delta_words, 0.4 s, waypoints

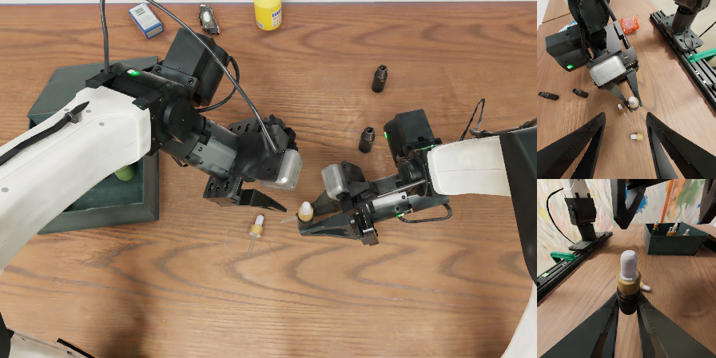R 23 627 238, -94 28 -17, -17 2 99, 22. L -9 543 254, 72 68 -13, -30 14 -94, 52. Camera 711, -5 90 44, 100 5 0

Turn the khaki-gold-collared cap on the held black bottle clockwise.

R right 0 tipaway 0 close 12 L up 3 near 36 tipnear 7 ccw 38 tipright 3 open 1
